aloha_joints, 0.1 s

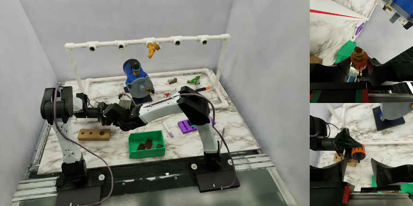R joints 71 111 77 -8 49 52, 255 124 140, 87 22 -45, 11 -96 -27, 78. L joints 1 107 51 -14 72 -47, 303 146 108, 12 -95 -29, 48 -20 85, 52. Camera -425 22 886, 71 -9 -70, -12 -99 0
[0.013, 1.875, 0.898, -0.250, 1.258, -0.828, 0.60, 1.246, 1.943, 1.347, -0.144, 0.858, 0.911, 0.90]

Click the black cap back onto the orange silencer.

[0.013, 1.878, 0.901, -0.262, 1.284, -0.827, 0.12, 1.246, 1.953, 1.357, -0.138, 0.846, 0.917, 0.90]
